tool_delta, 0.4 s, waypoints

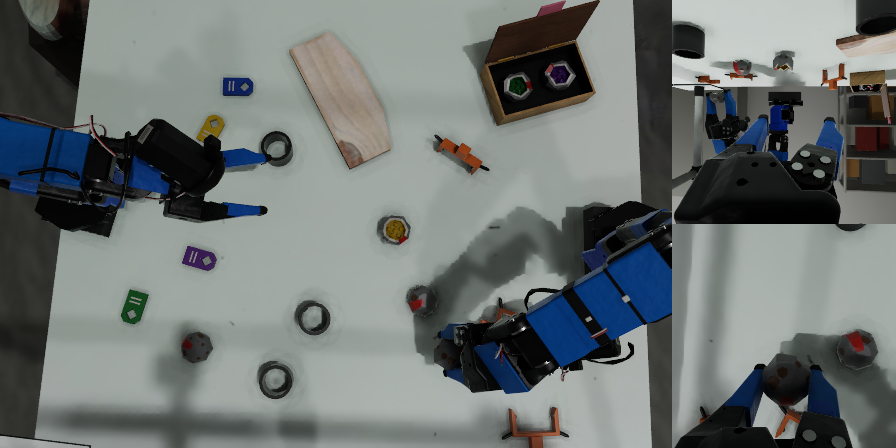R 135 652 -43, -25 95 -17, -11 15 98, 35. L -87 599 132, 89 44 -13, 13 1 99, 49. Camera 722, 0 99 16, 100 0 0

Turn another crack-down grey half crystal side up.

R526518462510543483465 L500500500500500500501
